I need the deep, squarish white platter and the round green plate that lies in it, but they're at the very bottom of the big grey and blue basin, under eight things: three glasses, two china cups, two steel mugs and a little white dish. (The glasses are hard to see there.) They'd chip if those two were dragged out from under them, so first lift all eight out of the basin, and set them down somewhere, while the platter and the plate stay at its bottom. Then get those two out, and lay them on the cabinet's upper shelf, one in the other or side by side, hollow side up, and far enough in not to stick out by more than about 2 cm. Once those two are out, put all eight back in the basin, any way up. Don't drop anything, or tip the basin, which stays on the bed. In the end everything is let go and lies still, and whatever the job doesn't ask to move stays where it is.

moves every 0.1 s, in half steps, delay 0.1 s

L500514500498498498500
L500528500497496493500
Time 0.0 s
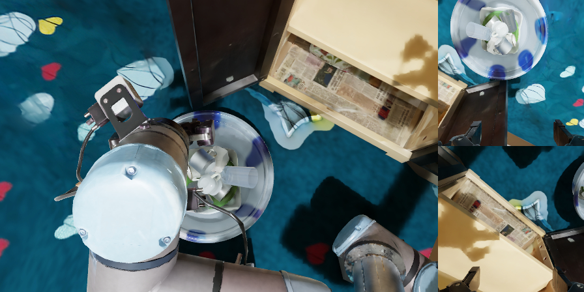C576 R614621309490588546401498484088 L476621288492588548401498487087

L498568500492488485500
L498604500490482478500
L498652500485474467500
L498688500481466458500
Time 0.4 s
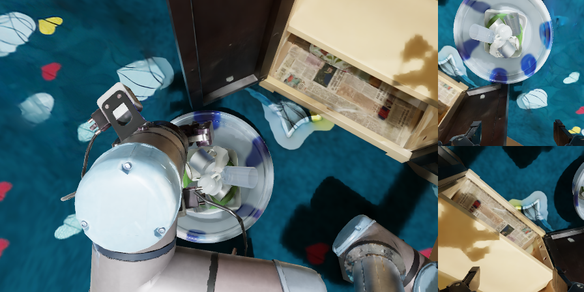C576 R614621309490588546401498484088 L476628288495589545402503483087

L498714500478462452500
L496730497476458449500
L496738497476458447500
L497742495474458447500
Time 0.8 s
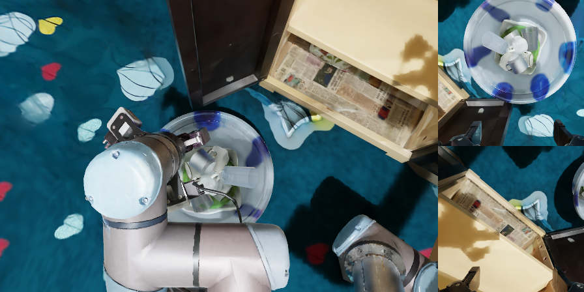C576 R614621309490588546401498484088 L476652289506593537407519467087

L497742495475456445500
L497742495475456445500
L499742494475456445500
L499742494474456447500
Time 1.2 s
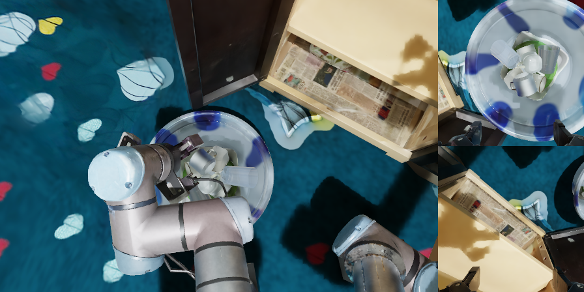C576 R614621309490588546401498484088 L475682289521593529421534449087

L506730499478462452500
L514718502481468458500
L523688508487476469500
L528660513492482478500
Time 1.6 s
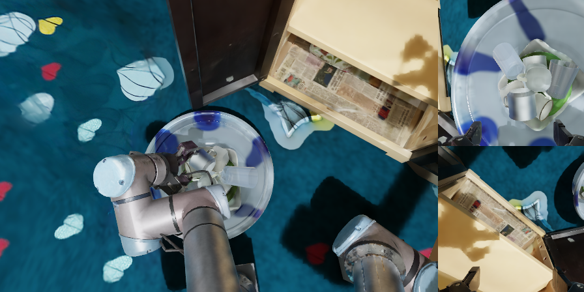C576 R614621309490588546401498484088 L476710289535590525439543433087

L528620513494490487500
L525586510497494493500
L519554507
L511532504
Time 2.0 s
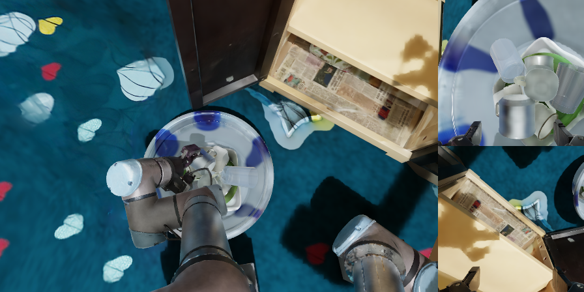C576 R614621309490588546401498484088 L479726291540588525446545429087

L508516503
L504508501
L502504500
hold
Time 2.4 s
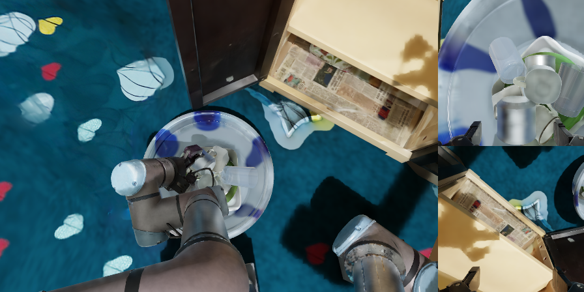C576 R614621309490588546401498484088 L480728291540588525446545429087

hold
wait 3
L501508506
L500516512498500500500
L504538523
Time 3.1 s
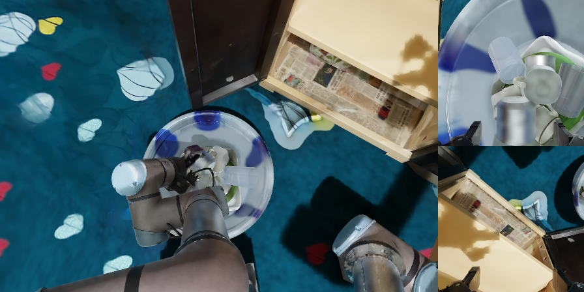C576 R614621309490588546401498484088 L480729291540588525446544428087

L508556534496500501500
L517568533
L523574532
L528574527
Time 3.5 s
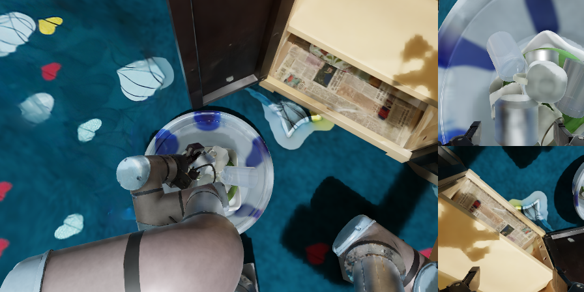C576 R614621309490588546401498484088 L481735294540589523446543428087

L530574525
L527562521
L522550516
L514534511
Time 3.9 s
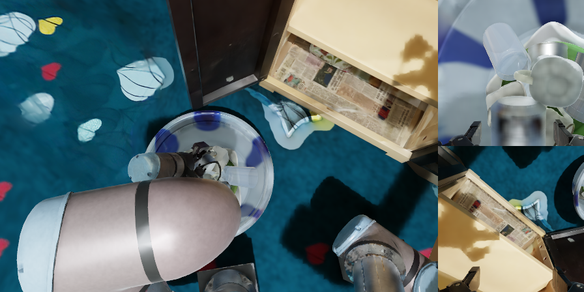C576 R614621309490588546401498484088 L485744297540589523446543428087

L509520508
L503510505502500500460
L502502502502500500460
L500498502500500500460
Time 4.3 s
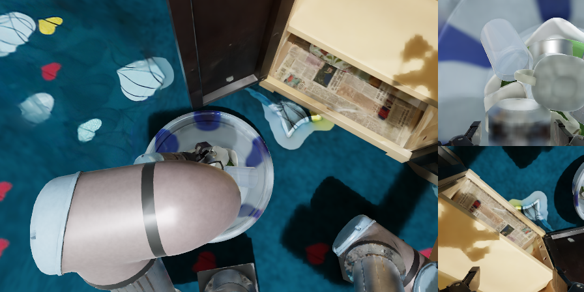C576 R614621309490588546401498484088 L486747298540589523446543428087

hold
L498498500500500500460
L498498500500500500460
L498496502500500500460
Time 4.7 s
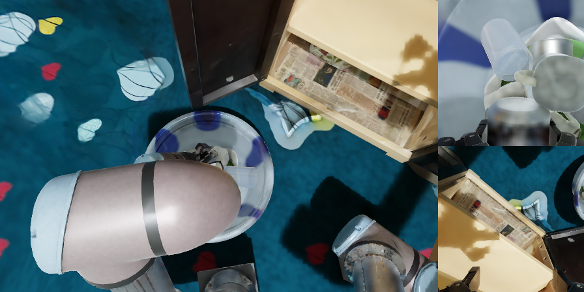C576 R614621309490588546401498484088 L486747298540589523446543428072

L500496502
L500498502
hold
hold
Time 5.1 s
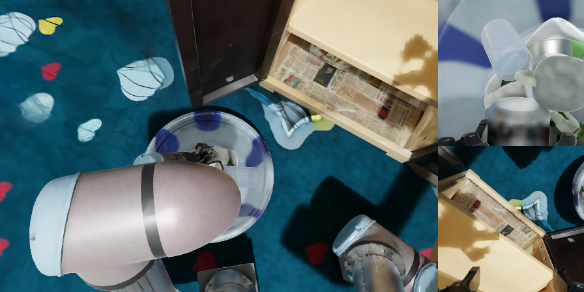C576 R614621309490588546401498484088 L486747298540589523446543428072

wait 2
L500486500
L500474500
L488436502
L475406504500500502490
L441370514501504506490
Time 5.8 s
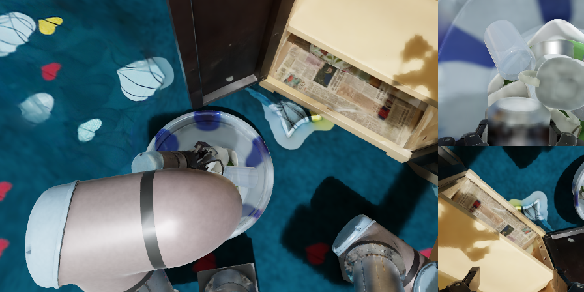C576 R614621309490588546401498484088 L485743298540589523446543428072

L411346525500506510490
L381332531502508512490
L361324533502508514490
L338336533501510516490
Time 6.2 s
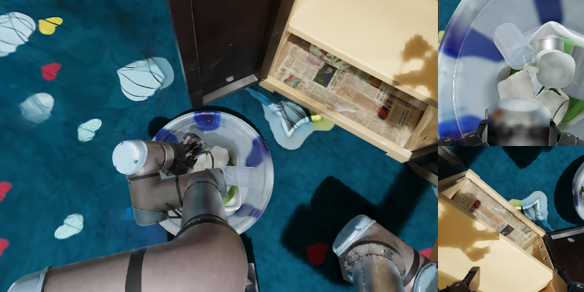C576 R614621309490588546401498484088 L476726302537590523443541429072

L320348530501512518490
L300388521500514522490
L285424512500516524490
L288458497500516524490
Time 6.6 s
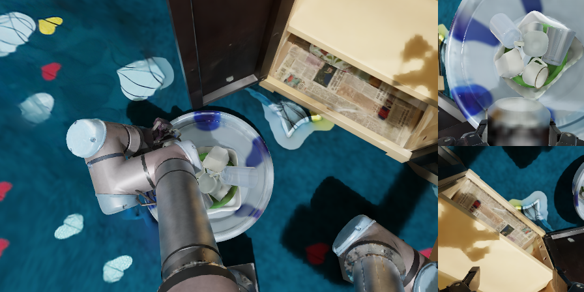C576 R614621309490588546401498484088 L455709306531593522437537432072

L294482483500516524490
L315528469498516524490
L333566458498516522490
L360618450499514520490
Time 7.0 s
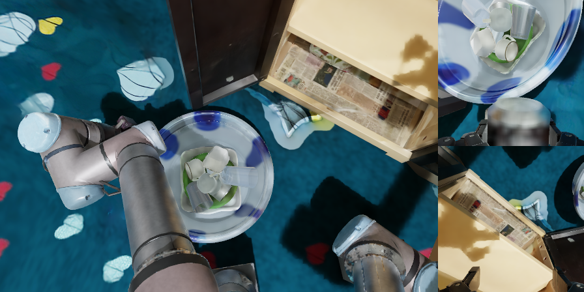C576 R614621309490588546401498484088 L430706305522595520429530437072

L379660447499514520490
L401692447499512518490
L418714444497512516490
L432718446498510514490
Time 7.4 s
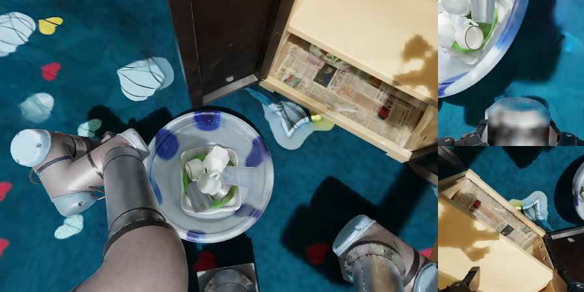C576 R614621309490588546401498484088 L415722299515597519423524441072

L440716447498510514490
L451694453498508512490
L458674460498508510490
L473642469499506506490
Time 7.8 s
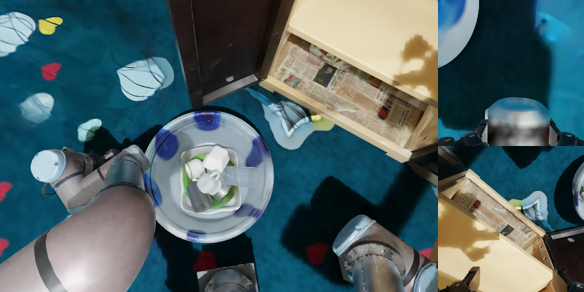C576 R614621309490588546401498484088 L407747294510598518419519444072

L483616479
L490584488
L495562493
L499540496
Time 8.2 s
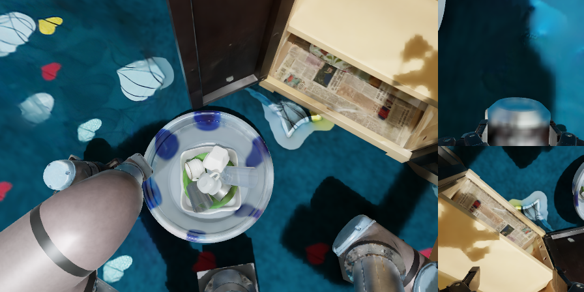C576 R614621309490588546401498484088 L404762291509598517418517446072

L499524496
L500514498
L500508498
L500506498
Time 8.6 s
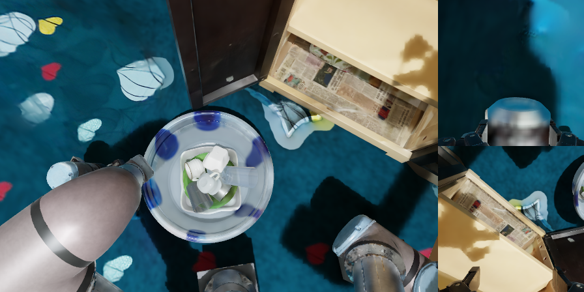C576 R614621309490588546401498484088 L404765291509598517418517446072

L500504498
L500504498
hold
hold
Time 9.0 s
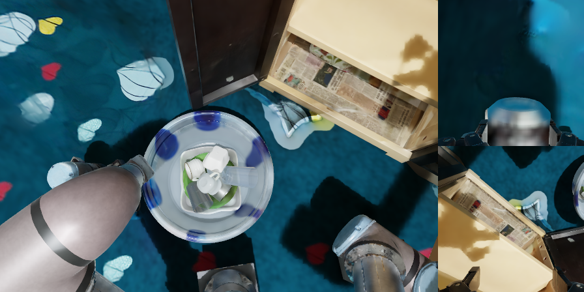C576 R614621309490588546401498484088 L404766291509598517418517446072

hold
L500498500500500502516
L500498500500500502516
L500498500500500500516
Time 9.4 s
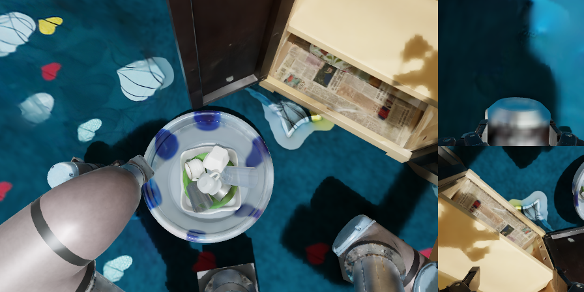C576 R614621309490588546401498484088 L404766291509598517418517446072

L502498500500500500516
L502498500500500500512
hold
hold
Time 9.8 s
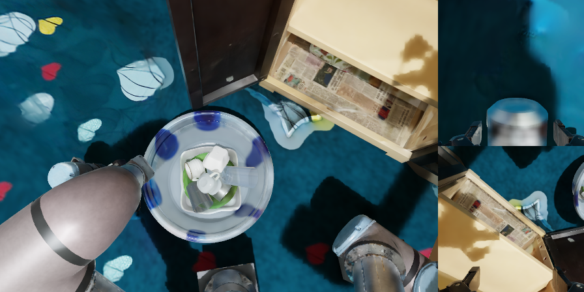C576 R614621309490588546401498484088 L404766290508598517418516446087

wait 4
L498488498
L497476495
L500440490498502500500
L502408486498506500500
L525368486496522497500
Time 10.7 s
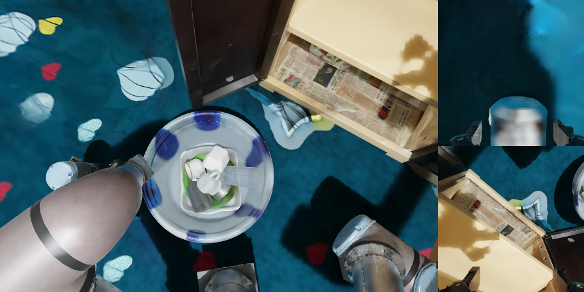C576 R614621309490588546401498484088 L404763290508598517417516446087

L549338486496536497500
L571316488495550495500
L589302491495560495500
L611306490495572491500
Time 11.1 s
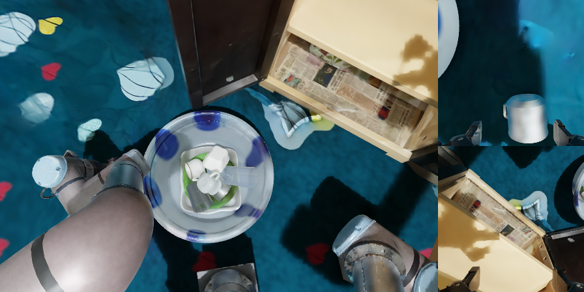C576 R614621309490588546401498484088 L408744289511598514411516457087

L630312489496582489500
L659344486496596485500
L683372484499608482500
L704418482502618478500
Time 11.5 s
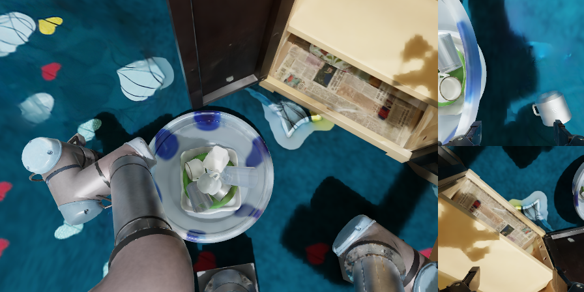C576 R614621309490588546401498484088 L423722288519598507403520488087

L718452482502622476500
L722492481504620474500
L724520481504614474500
L706546482504596474500
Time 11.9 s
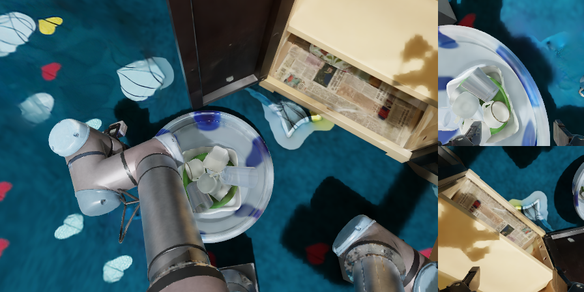C576 R614621309490588546401498484088 L449715286529596495411529536087

L687566483506580477500
L653572485505560483500
L624576486504546487500
L587566488502530490500
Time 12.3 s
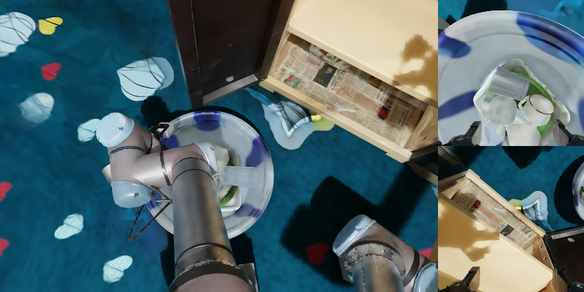C576 R614621309490588546401498484088 L472721285535593486432535565087

L559556490501518494500
L534538492501510496500
L519524495
L511514496
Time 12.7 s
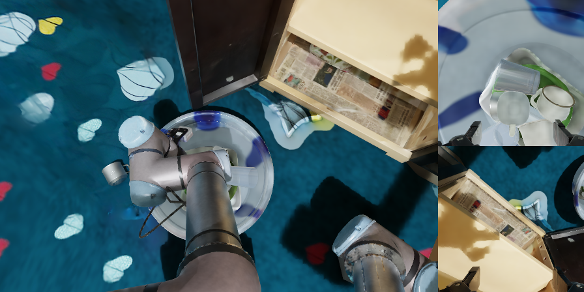C576 R614621309490588546401498484088 L480728284536592484440536571087

L504508499
L502506498
L502504498
hold
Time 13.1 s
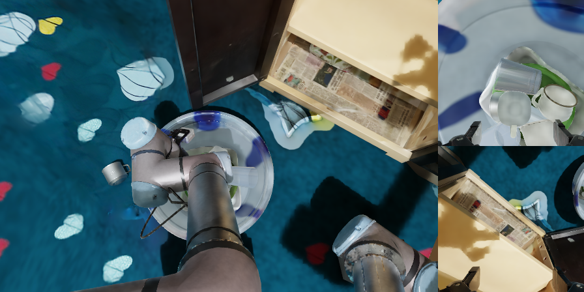C576 R614621309490588546401498484088 L481729283536592483441536572087

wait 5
L502510498
L505520497
L514544490498502500500
L523566486498504500500
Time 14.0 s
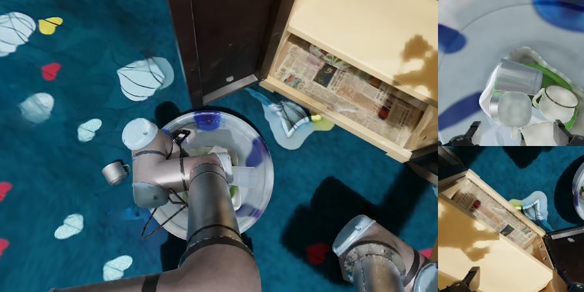C576 R614621309490588546401498484088 L482730283536592483441536572087

L529578483
L532584481
L532582481
L531580483
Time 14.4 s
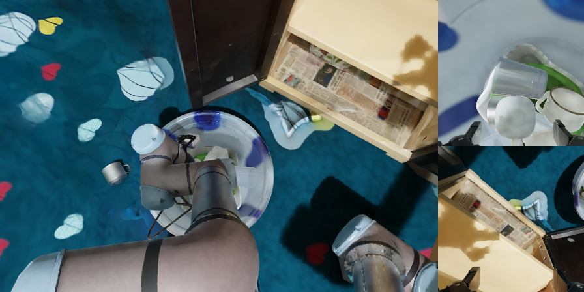C576 R614621309490588546401498484088 L485739281536592482442537573087

L527566486
L520554489
L513536492
L509522495
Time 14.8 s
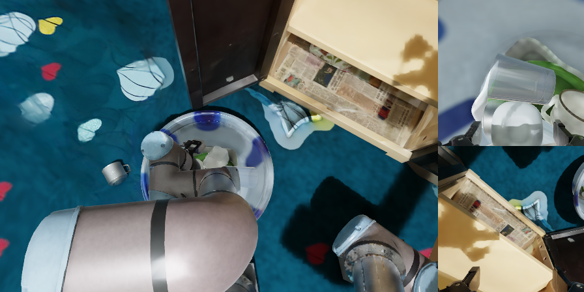C576 R614621309490588546401498484088 L488747279536592482442537573087

L505510497500500500460
L502502500500500500460
L500498500500500500460
hold
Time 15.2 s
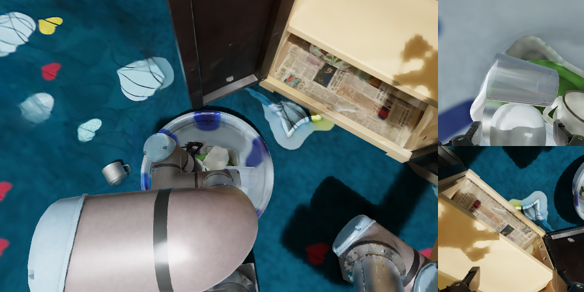C576 R614621309490588546401498484088 L489749279536592482442537573080

L498496502500500500460
L498496502500500500460
L498496502500500500460
L498498502500500500460
